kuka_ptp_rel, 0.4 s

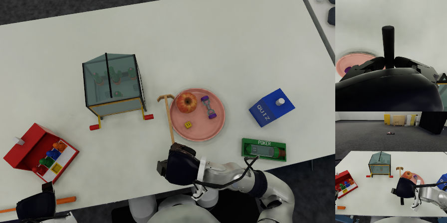R joints -18 -43 38 -39 -56 -18 30, 228 -23 115, 32 0 -95, 4 100 2, 17, tips -19 72 129, -17 92 122, -47 35 52. L joints 28 29 44 -24 64 -29 -37, 177 361 75, 2 23 -97, 100 -5 1, 34, tips 21 63 132, 18 100 130, 49 36 55. Camera 181 6 755, 30 -5 -95, -18 -98 0

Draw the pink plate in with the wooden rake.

R: PTP_REL {A1 1.45, A2 12.93, A3 9.30, A4 10.05, A5 -16.07, A6 6.05, A7 -0.90}
R: GRIP(0.0)
L: GRIP(40.3)
